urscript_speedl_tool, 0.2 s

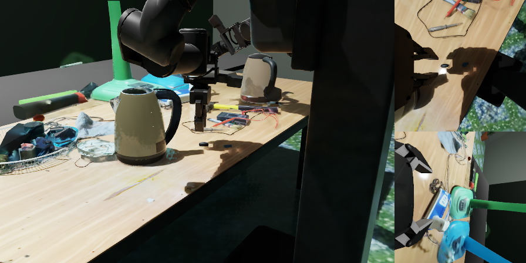R 15 242 1572, -77 56 31, 37 -1 93, 107. L 10 366 1089, 0 100 0, -18 0 -98, 35. Camera 436, 0 33 94, 100 0 0

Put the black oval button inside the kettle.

speedl(in_tool([0.000, 0.000, 0.000, 0.00, 0.00, 0.00]), a=5) # right
rq_move(0) # right
speedl(in_tool([0.016, -0.003, 0.054, -0.03, -0.01, -0.23]), a=5) # left
rq_move(169) # left
